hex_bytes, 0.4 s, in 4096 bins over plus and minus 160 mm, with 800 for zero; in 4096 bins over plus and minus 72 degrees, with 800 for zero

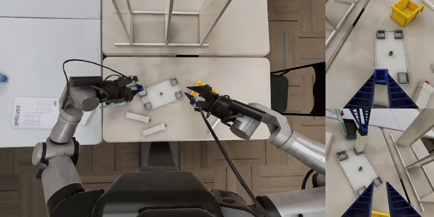R 143 590 102, -67 60 45, 23 -40 89, 27. L -101 657 127, 66 72 24, 35 0 -94, 24. Camera 849, 4 100 2, 100 -4 0

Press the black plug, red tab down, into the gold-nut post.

800800800800800800BA97728028877FE7FA7FEFEA
